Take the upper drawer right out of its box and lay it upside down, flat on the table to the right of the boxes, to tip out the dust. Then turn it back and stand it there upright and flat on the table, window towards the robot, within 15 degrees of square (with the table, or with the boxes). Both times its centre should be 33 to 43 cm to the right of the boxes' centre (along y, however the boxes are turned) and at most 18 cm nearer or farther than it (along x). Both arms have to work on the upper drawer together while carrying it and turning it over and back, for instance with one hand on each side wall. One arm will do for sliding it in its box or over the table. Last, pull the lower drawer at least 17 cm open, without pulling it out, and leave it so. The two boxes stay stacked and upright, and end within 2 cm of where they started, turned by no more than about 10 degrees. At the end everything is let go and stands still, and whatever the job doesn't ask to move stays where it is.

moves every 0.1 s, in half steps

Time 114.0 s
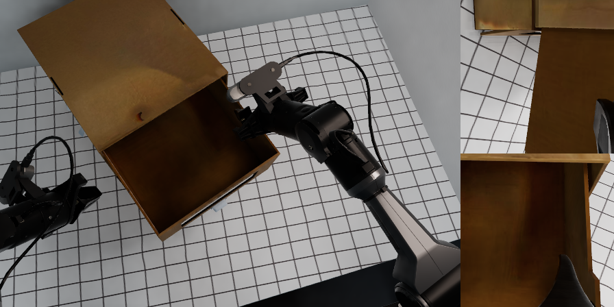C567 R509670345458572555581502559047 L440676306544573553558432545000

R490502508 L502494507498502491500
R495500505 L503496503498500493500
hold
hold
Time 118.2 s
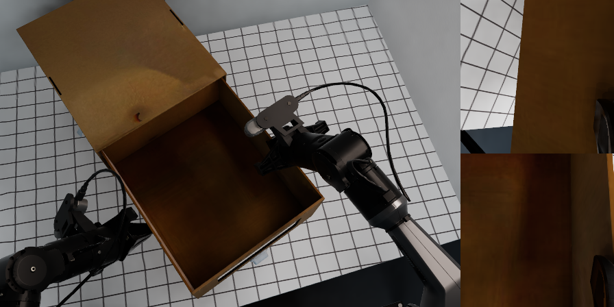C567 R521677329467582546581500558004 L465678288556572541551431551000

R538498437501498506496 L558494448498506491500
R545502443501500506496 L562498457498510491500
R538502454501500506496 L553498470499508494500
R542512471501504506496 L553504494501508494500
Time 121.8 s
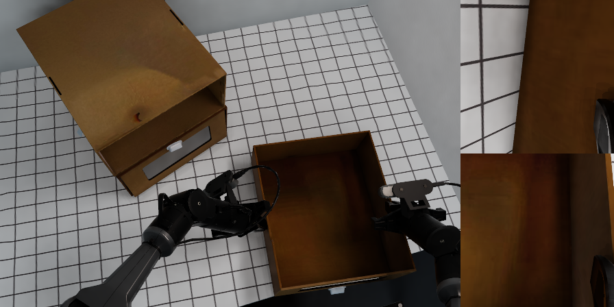C567 R587717311492583556599500514004 L519718301567574504571435525000

R500508498 L503508503
R500506498 L503506503
R500508498 L503506503
R500508498 L503506503
R502506499 L503506503
R502506499 L503506503
R500508498 L504506501
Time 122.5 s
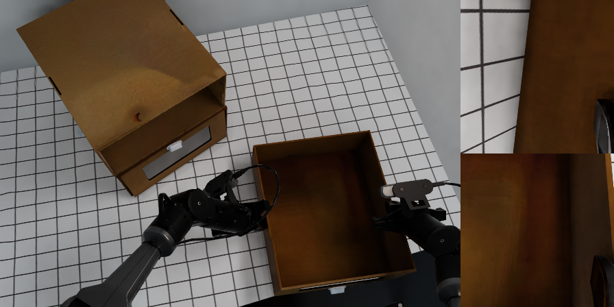C567 R587717311492583556599500514004 L519719301567574505571434525000

R500508498 L504504499
R500508498 L505502497
R500508498 L503500495
R500506498 L503502495
R500506498500504500514 L498500493
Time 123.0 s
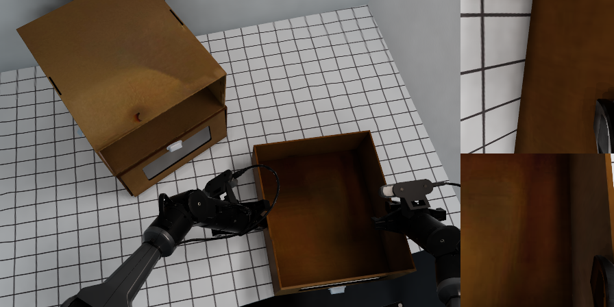C567 R587717311492583556599500514006 L519719302567574506571434525000

R501506496 L491498494
R501504496500504500512 L478494490503506505514
R503504495 L465490490507510506507
R504486483502504500516 L462486489518522511512
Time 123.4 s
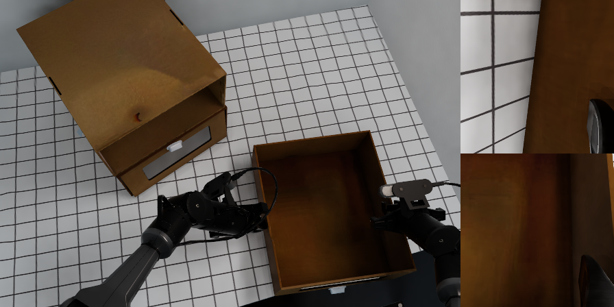C567 R587717311493582556599500514023 L517720301565575506573435522009

R507466471502502500515 L461484492528530513508
R505458470498506508516 L462486495531538516518
R501458478497508514510 L464488497531540516513
R498470500495516521510 L462488503533540518519
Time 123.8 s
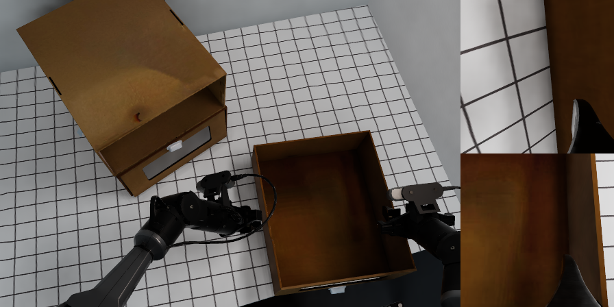C567 R587711308491583556599503512044 L512720301561579507579439498030

R498484518496520526506 L465486510535538519513
R498492533495524530509 L467486519535538517519
R499496537494524532506 L469486525537538517513
R498496541496526534510 L470486532537536517519
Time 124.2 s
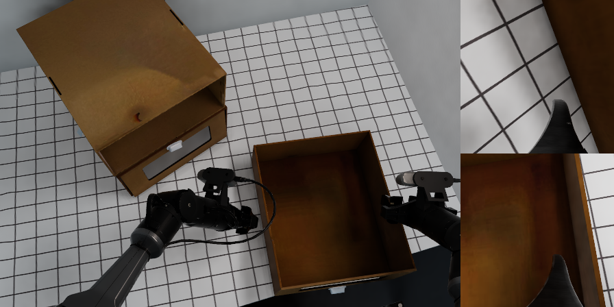C567 R587709313486582555599517501056 L508719304555583510581449471054

R498496543496526534508 L471490534537536519513
R498492549495526536513 L474492541537534519519
R500488551496526534509 L475496545538534520514
R499486555496526534514 L476498548538534520519
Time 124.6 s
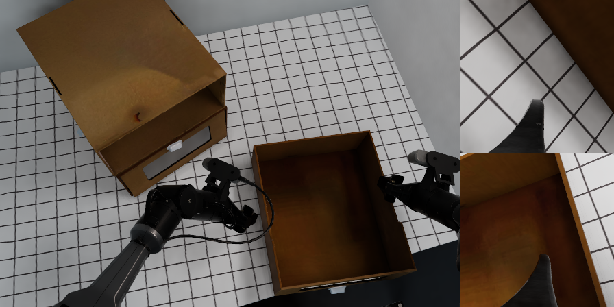C567 R588708321479581555593533487072 L505719309550585516576464446079

R497486555493524535511 L478498548538534520513
R495490554493524535515 L482498549537532519516
R494494552491524535510 L483498552536532521511
R494498550492524533513 L485496552538532522506
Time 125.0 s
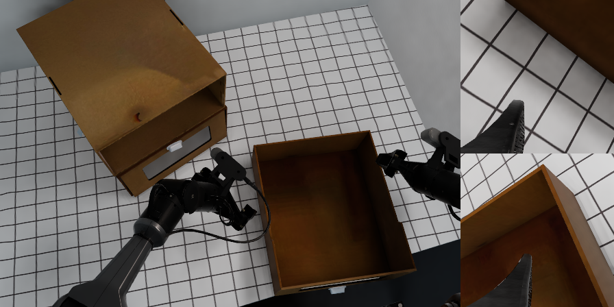C567 R588706330473579555583548473091 L504720316546586523567484428098

R494500548490522533509 L487496552538532522500
R495502546490522535506 L491494553538532522500
R493502546490522535500 L494494552538532522500
R493504548490522535500 L495494552538532522500
